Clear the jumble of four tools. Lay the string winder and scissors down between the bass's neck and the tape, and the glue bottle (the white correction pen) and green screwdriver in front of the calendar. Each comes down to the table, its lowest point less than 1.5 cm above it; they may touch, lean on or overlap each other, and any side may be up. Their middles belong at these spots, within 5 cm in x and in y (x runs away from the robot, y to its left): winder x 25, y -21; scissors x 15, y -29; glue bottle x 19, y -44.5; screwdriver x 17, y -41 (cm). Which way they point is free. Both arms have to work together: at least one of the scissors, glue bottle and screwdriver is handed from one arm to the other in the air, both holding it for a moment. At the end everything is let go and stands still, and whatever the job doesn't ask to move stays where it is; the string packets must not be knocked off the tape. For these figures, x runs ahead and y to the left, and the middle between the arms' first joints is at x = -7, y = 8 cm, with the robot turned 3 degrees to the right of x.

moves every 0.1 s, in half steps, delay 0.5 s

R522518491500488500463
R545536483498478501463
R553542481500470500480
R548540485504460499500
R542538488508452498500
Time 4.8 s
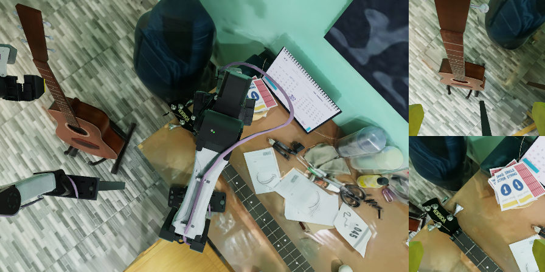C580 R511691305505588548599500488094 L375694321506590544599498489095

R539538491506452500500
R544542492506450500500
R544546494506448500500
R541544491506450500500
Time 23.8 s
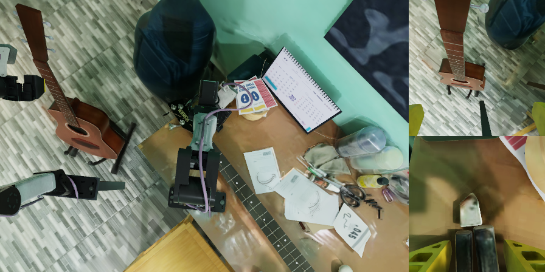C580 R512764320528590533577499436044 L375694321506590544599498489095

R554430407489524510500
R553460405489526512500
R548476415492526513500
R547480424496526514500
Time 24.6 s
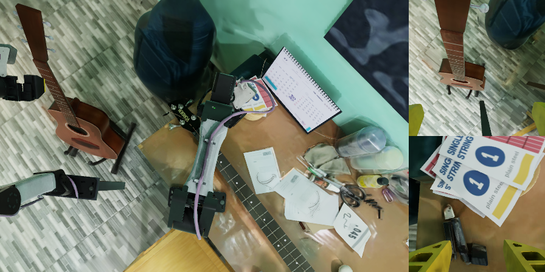C580 R523734312532590529567500426044 L375694321506590544599498489095

R533490453502516512500
R553490443504524511500
R536488461503516510500
R534486470505514509500
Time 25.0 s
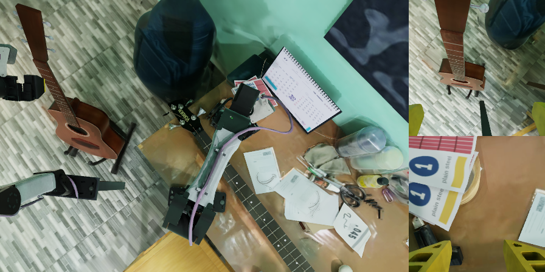C580 R533733300533592521552501414044 L375694321506590544599498489095

R543486471505516509500
R563484461505522509500
R544482473504514507500
R541484478504514507500
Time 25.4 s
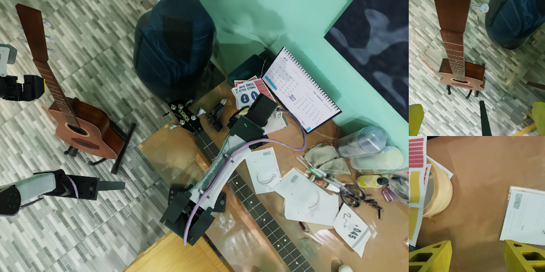C580 R541734292532593515539502408044 L375694321506590544599498489095

R547484476505516509500
R565486466505524509500
R546486474506516506500
R543486478506516506500
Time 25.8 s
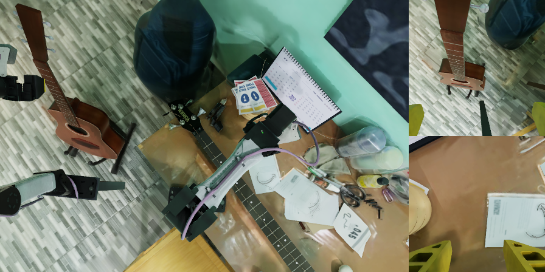C580 R550734285531595510526502403044 L375694321506590544599498489095

R549484476506518506500
R567484468505524509500
R549486476504518507500
R544486475504518507500
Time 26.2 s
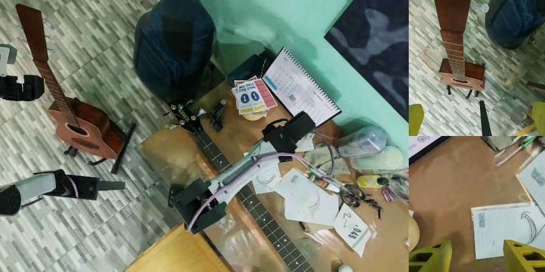C580 R559735280528596506513502401044 L375694321506590544599498489095

R548486472505522509500
R564486464505528509500
R545488471506522506500
R539490472504522507500
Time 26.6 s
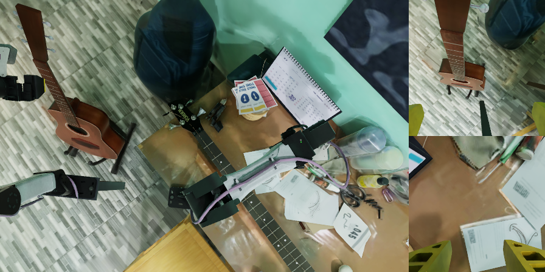C580 R569735274526596502501502400044 L375694321506590544599498489095

R545486469505524509500
R566486464505530509500
R545490469504524507500
R536498467503524510500
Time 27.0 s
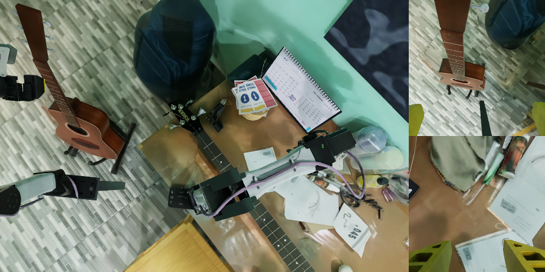C580 R579735269524597499489501401044 L375694321506590544599498489095

R538500467503526510500
R556502465503530510500
R539504466502524508500
R522512472502516508500
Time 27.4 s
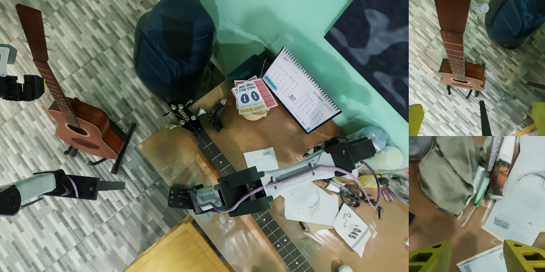C580 R589735264521598496476501403044 L375694321506590544599498489095

R510512480502508506500
R514512485
R517514486
R518510486
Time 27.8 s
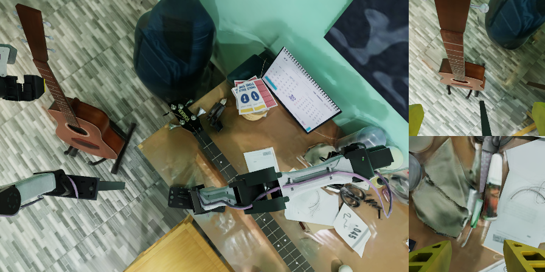C580 R598738259518598494464501407044 L375694321506590544599498489095

R519506487
R518504490
R516502493
R516502493
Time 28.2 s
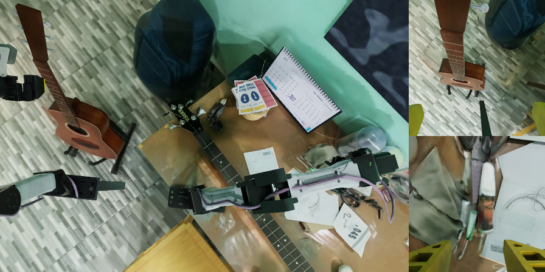C580 R600742256514599492460498409044 L375694321506590544599498489095

R516500493
R515498495
R511492496
R510488497
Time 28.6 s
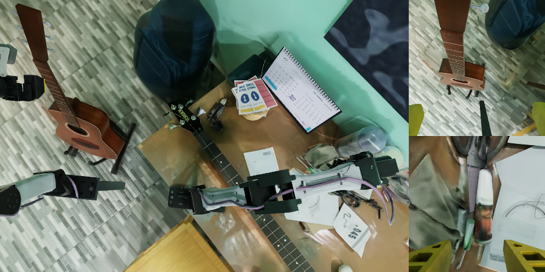C580 R602745255513599492458498409044 L375694321506590544599498489095

R508486498
R508486498
R508488498
R508486498
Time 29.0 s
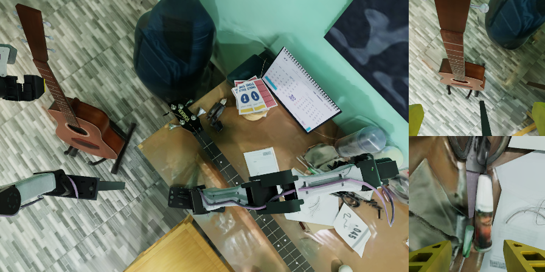C580 R603747254513599492458498409044 L375694321506590544599498489095

R504490499
R501492502
R501494502
R501494502
R501494502
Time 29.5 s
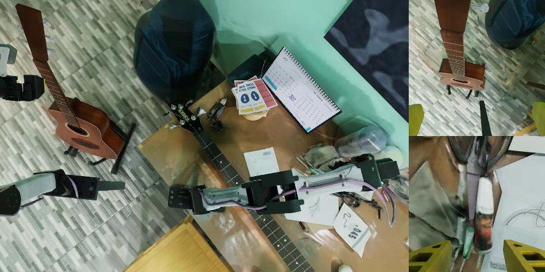C580 R604746253514599492458498409044 L375694321506590544599498489095

R501494502
R501494502
R499494503
R499496503
R499496503
R499496503
R499496503
R497524497503504501500
R495552491504508501500
R491570486503510501500
R494552489504510501500
R507536496505506496500
R513532500504504494500
R506540500
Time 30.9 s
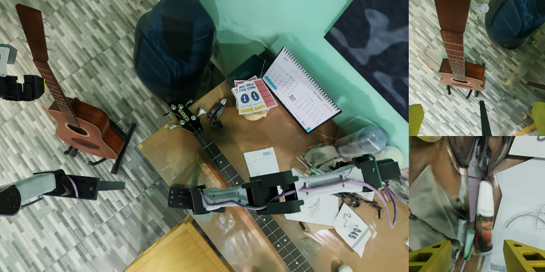C580 R605747253515599492458499409044 L375694321506590544599498489095

R502542499
R499536498
R499530498
R499526498
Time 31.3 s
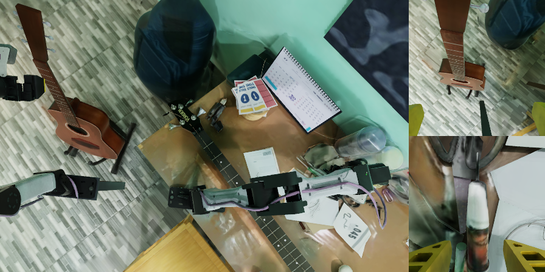C580 R604755251514599492456499410044 L375694321506590544599498489095

R498526501
R496528499
R494526500
R494518500
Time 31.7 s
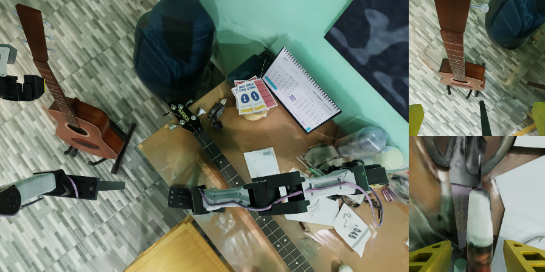C580 R605761251515599492456499410044 L375694321506590544599498489095

R494514500
R494510500
R492510501
R491510499
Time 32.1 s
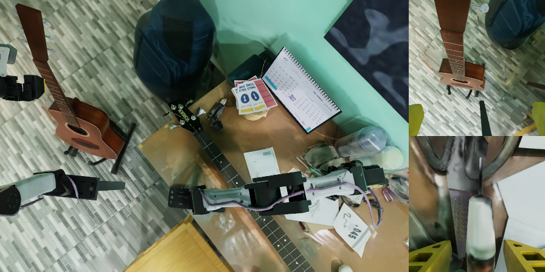C580 R605763251515598492455499411044 L375694321506590544599498489095

R491510499
R491510499
R490510501
R490510501
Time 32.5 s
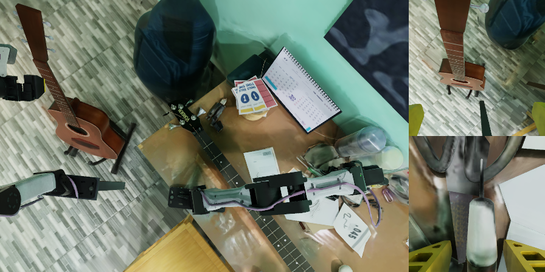C580 R606764251516598492455500411044 L375694321506590544599498489095

R492508501
R494508500
R494506500
R494508500
R494506500
R494506500
R494506500
R494506500
R494506502
R494506500
R494506500
R494506502
R494506502
R494504502
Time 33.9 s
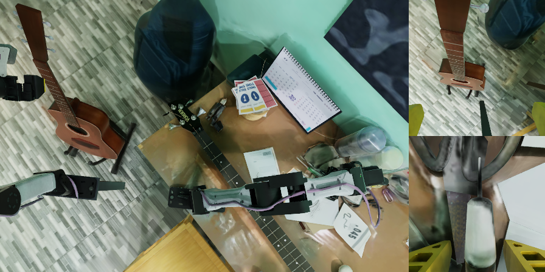C580 R605764250515599492455500411044 L375694321506590544599498489095

R494506500501500502494
R494506500501500502494
R494504502501502502488
R496502501501500502488
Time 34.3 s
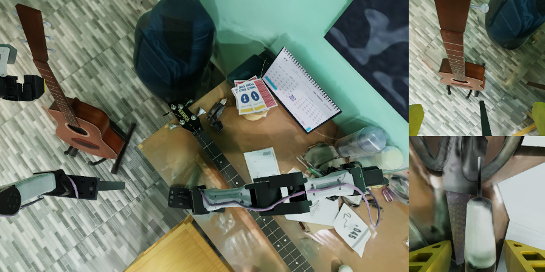C580 R605765250515599493455500411044 L375694321506590544599498489095

R496502501501500502488
R496502501501500502488
R496502501501500502488
R496502499501500502488
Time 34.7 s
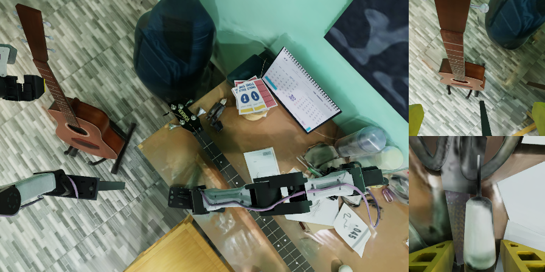C580 R605765250515599493455500411037 L375694321506590544599498489095

R496502499501502502494
R496502499501500502494
R493456504500500506494
R490412508499500511504
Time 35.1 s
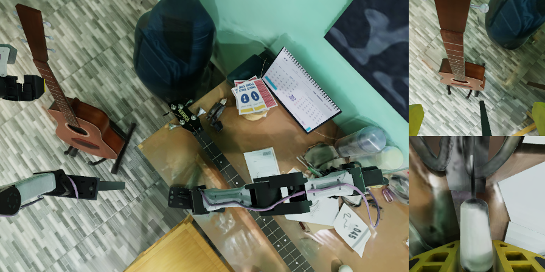C580 R605765251515599493455500411024 L375694321506590544599498489095

R488370514499502511500
R480352521499502509500
R465400516497502511500
R458450514496500514500
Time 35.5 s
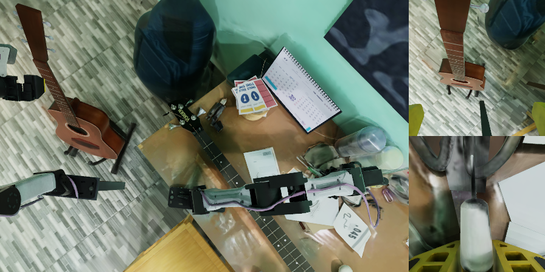C580 R605765251515599493455500411024 L375694321506590544599498489095

R460486507496500514500
R475488502499500509500
R486486502
R493486504
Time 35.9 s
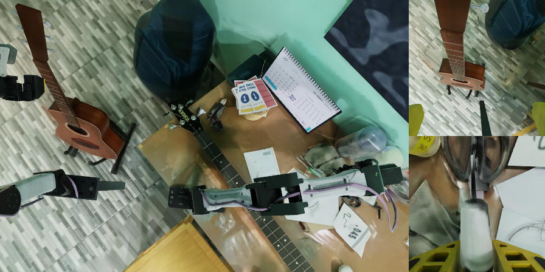C580 R608747252516599493454501411024 L375694321506590544599498489095

R495486504
R496484506
R497484505
R497484505
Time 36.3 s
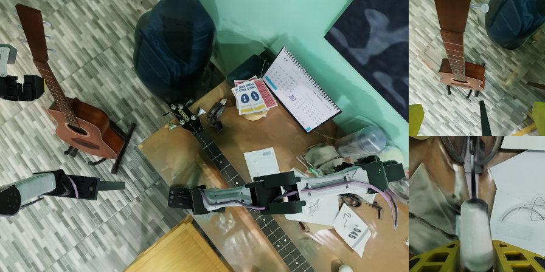C580 R604745253509599493454498411024 L375694321506590544599498489095

R497484505
R497484505
R499484504
R499484504
R499486504
R480486528501504496500
R459488549502510493500
R441486570504512492500
R461466561504510486500
R470454558506514479500
R469460559508518479500
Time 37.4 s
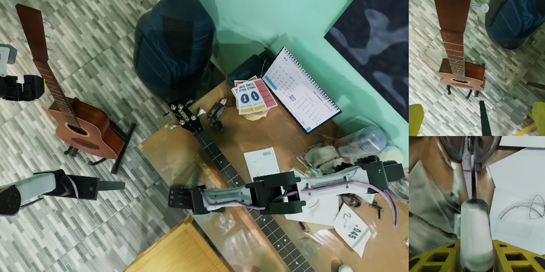C580 R603745253508599492454497411024 L375694321506590544599498489095

R451470564506520481500
R464470556505516484500
R466470557506516481500
R465470555506518481500
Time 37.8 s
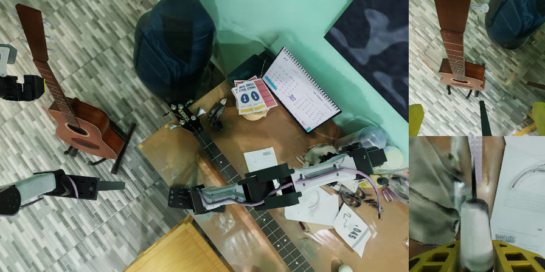C580 R594748261505600492452495412024 L375694321506590544599498489095

R453472562507520483500
R464468552505516484500
R467472553505518484500
R464478552505520484500
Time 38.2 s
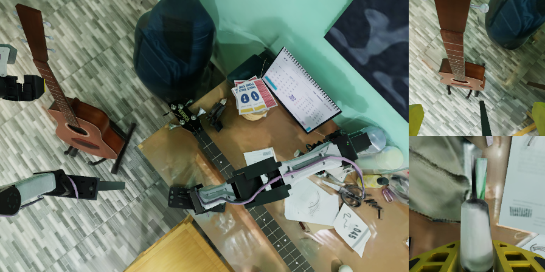C580 R586748270508599493447498415024 L375694321506590544599498489095

R453482557505522484500
R463478548503516484500
R479494545503514484500
R493514542503514484500
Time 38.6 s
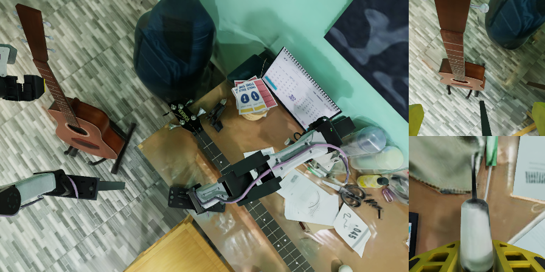C580 R578748280510599495442502419024 L375694321506590544599498489095

R493532544502512487500
R496526539503508489500
R504534530501506491500
R511534520499506492500
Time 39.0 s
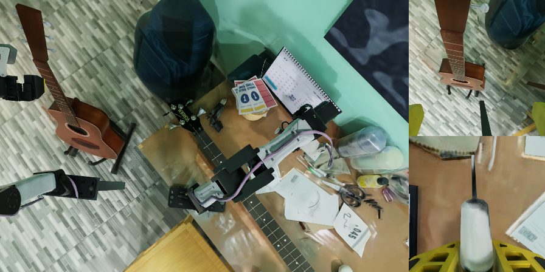C580 R571750289512599495437504422024 L375694321506590544599498489095

R513534515498504492500
R509530516498502494500
R509522514498502494500
R506516511498502494500
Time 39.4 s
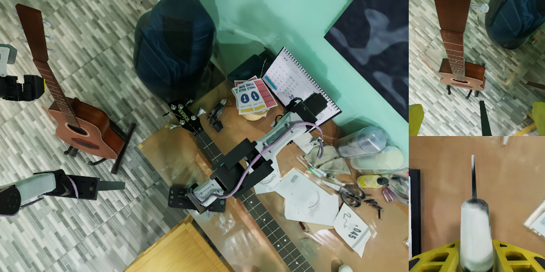C580 R569755295516599496434508425024 L375694321506590544599498489095

R505512509498500494500
R502512508498500494500
R502512508
R502514508
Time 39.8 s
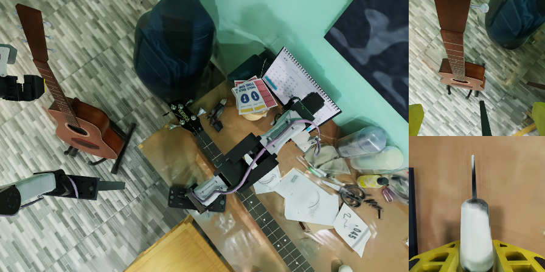C580 R570761297516599496433508426024 L375694321506590544599498489095

R502510506
R501504504
R501502502
hold
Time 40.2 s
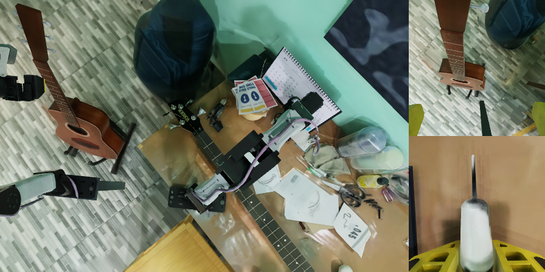C580 R571764298517598497433509427024 L375694321506590544599498489095

R501502502
R501502502
hold
hold
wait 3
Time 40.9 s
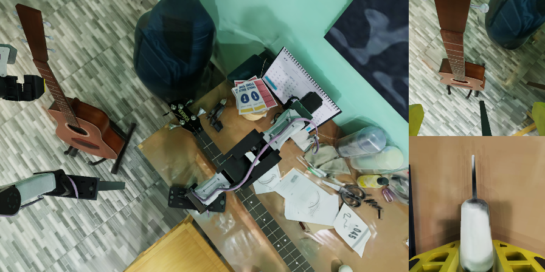C580 R571765299517598497433510427024 L375694321506590544599498489095

hold
hold
hold
R498504501498500501514
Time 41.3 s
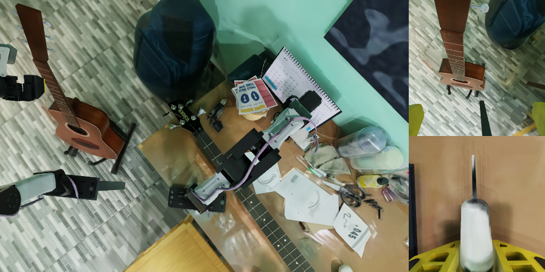C580 R571765299519598496433510427024 L375694321506590544599498489095

R498504501498500501511
R497504499499500503507
R494504494
R494504494
R494504494
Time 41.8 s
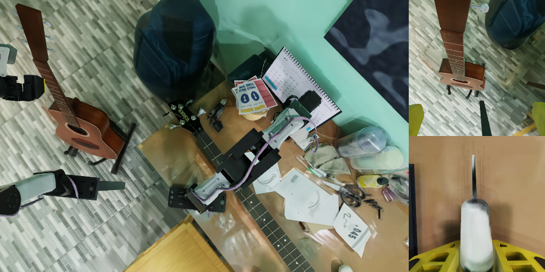C580 R571765299519598496433510427025 L375694321506590544599498489095

R488458489
R484412484
R491370471
R504332467
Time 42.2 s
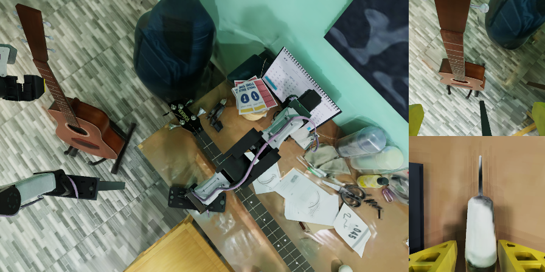C580 R572765300521598497433512427035 L375694321506590544599498489095

R503360472
R514396451499496498500
R519434435492492501500
R537442425489490499500
R535444445492490496500
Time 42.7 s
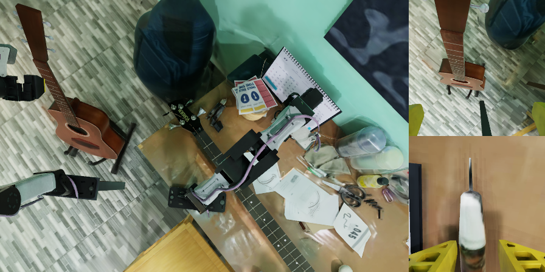C580 R571758299518598494433508426035 L375694321506590544599498489095

R541450445492488494500
R544458442490486495500
R554462432490484495500
R547468443491488497500
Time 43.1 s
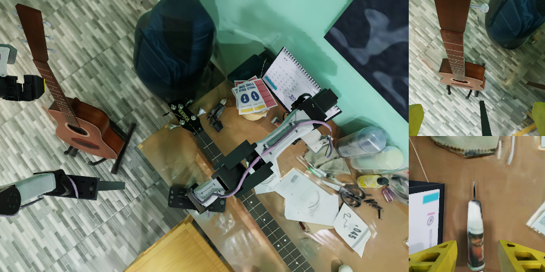C580 R575745293519598494432509427035 L375694321506590544599498489095

R546472441491488497500
R548470440490486495500
R556468433490484495500
R547468445490488495500
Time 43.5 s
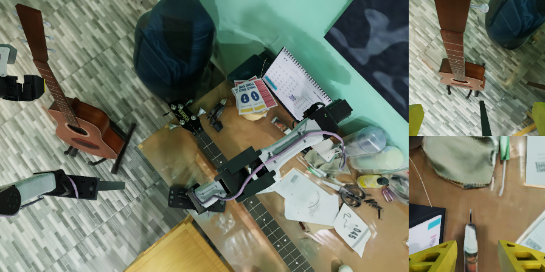C580 R581741284521597491435507424035 L375694321506590544599498489095

R549474444490486495500
R550480440488486495500
R554482438490486495500
R549480444491488492500
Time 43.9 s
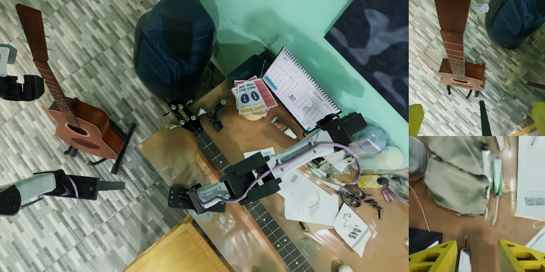C580 R589740275522597487438504422035 L375694321506590544599498489095

R541490457494490494500
R534496470498492492500
R532502477499492492500
R531502479499494492500
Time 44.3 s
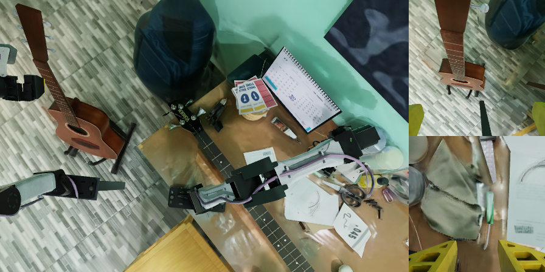C580 R596740266523596484441501419035 L375694321506590544599498489095

R524504477500496494500
R521504481
R516502484
R516500484
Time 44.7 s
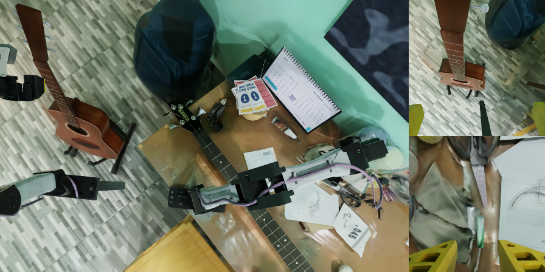C580 R601742260524595481443498418035 L375694321506590544599498489095

R516500484
R516502484
R513498487
R508494491
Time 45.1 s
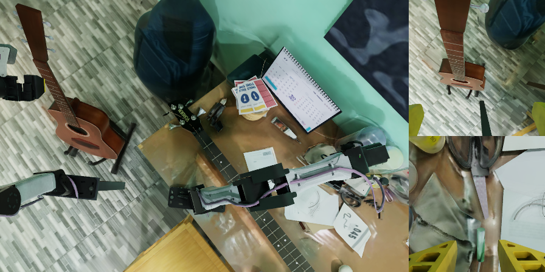C580 R604745257526595481444499417035 L375694321506590544599498489095

R506488494
R504488494
R504486494
R504486494
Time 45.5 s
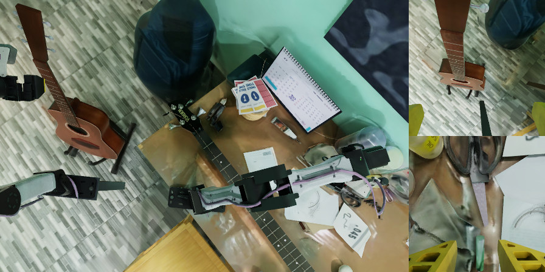C580 R605747256526595481444499417035 L375694321506590544599498489095

R504486494
R504486494
R504486494
R505486496
R504486499
R504486501
R503486503
R503488503
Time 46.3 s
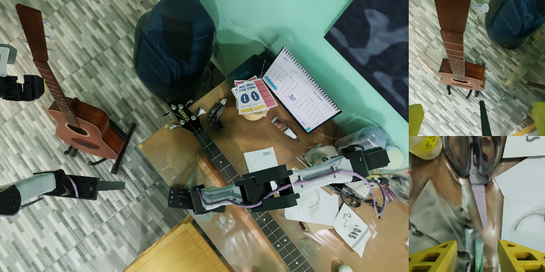C580 R606747255526595481445498417035 L375694321506590544599498489095

R507516496501488497500
R511542488501478497500
R512558484503472497500
R518550490504476494500
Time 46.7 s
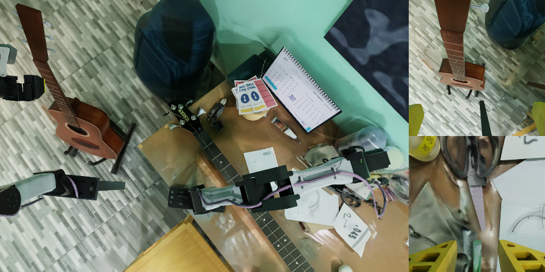C580 R606747254526595481445498416035 L375694321506590544599498489095

R527534500506484492500
R530524509505488490500
R524528509504492492500
R513530506503496497500
R510528505
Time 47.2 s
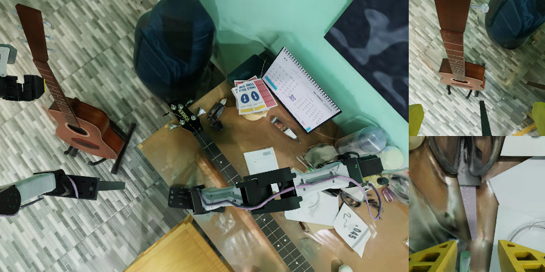C580 R604756251524595482452496412035 L375694321506590544599498489095

R509522503
R509520501
R507522502
R507522502
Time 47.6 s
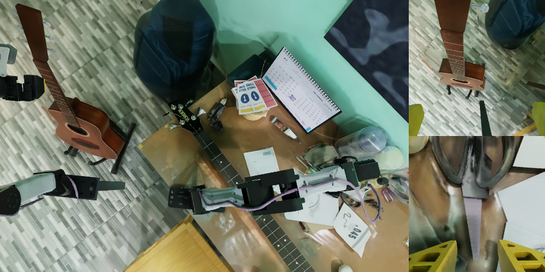C580 R607760251529595485457499410035 L375694321506590544599498489095

R505518503
R503512503
R501506504
R501506504
